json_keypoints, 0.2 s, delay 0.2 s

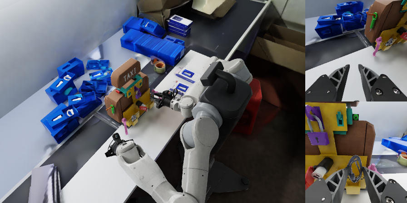R 409 -88 127, 97 -5 -25, -5 -100 0, 32. L 368 325 165, 65 -29 -71, -42 -91 -1, 22. Camera -124 705 1227, 36 -53 -77, -83 -56 0
{"right": {"points": [292.8, -82.2, 157.6, 410.1, -62.3, 127.0, 407.4, -114.2, 127.2]}, "left": {"points": [291.0, 360.3, 249.7, 359.7, 306.3, 164.8, 377.1, 344.4, 165.0]}}

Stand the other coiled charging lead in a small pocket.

{"right": {"points": [294.3, -78.8, 148.6, 412.1, -75.6, 123.8, 410.9, -95.6, 123.7]}, "left": {"points": [291.2, 360.2, 249.8, 359.7, 306.0, 164.8, 377.4, 344.7, 165.1]}}
